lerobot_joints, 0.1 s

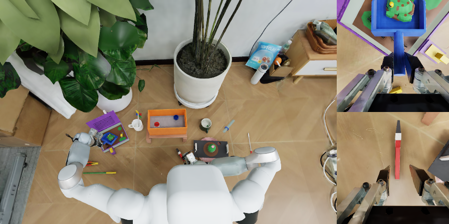R joints -15 49 -78 115 90 -15 57, 279 -55 133, 35 19 -92, 48 -88 0, 33. L joints 13 -27 54 -48 -46 26 40, 437 582 102, 16 -8 -98, -49 -87 -1, 17. Camera 44 59 1506, 41 0 -91, -5 -100 -2
{"right_j1.pos": -14.8, "right_j2.pos": 48.8, "right_j3.pos": -78.3, "right_j4.pos": 114.9, "right_j5.pos": 89.6, "right_j6.pos": -14.5, "right_j7.pos": 57.1, "right_grip.pos": 33, "left_j1.pos": 12.9, "left_j2.pos": -27.5, "left_j3.pos": 53.7, "left_j4.pos": -48.0, "left_j5.pos": -45.5, "left_j6.pos": 25.7, "left_j7.pos": 39.6, "left_grip.pos": 17}

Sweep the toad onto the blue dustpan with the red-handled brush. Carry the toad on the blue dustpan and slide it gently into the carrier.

{"right_j1.pos": -14.8, "right_j2.pos": 48.8, "right_j3.pos": -78.3, "right_j4.pos": 114.9, "right_j5.pos": 89.6, "right_j6.pos": -14.5, "right_j7.pos": 57.1, "right_grip.pos": 34, "left_j1.pos": 11.2, "left_j2.pos": -28.5, "left_j3.pos": 54.4, "left_j4.pos": -47.7, "left_j5.pos": -44.0, "left_j6.pos": 28.5, "left_j7.pos": 40.1, "left_grip.pos": 0}
